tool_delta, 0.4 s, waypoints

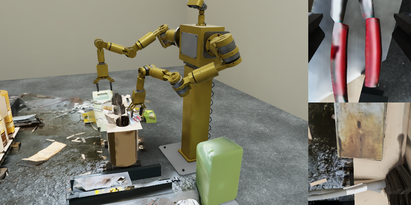R -388 651 2039, 3 100 9, 98 -4 19, 90. L -132 760 1813, -15 94 32, 90 -1 44, 59. Camera 1161, 0 34 94, 100 0 0

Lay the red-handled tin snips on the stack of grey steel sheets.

R500500500500500500501 L484503427501500501501
